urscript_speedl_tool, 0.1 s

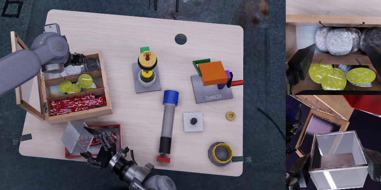R -194 1017 163, -81 15 57, -42 52 -74, 70. L -260 1070 431, -5 97 25, 98 0 20, 75. Camera 1165, 0 96 29, 100 0 0

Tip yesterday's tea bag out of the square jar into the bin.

speedl(in_tool([0.005, -0.009, 0.002, 0.04, 0.00, 0.22]), a=5) # right
rq_move(172) # right
speedl(in_tool([-0.001, -0.011, 0.003, 0.00, 0.00, 0.00]), a=5) # left
rq_move(34) # left
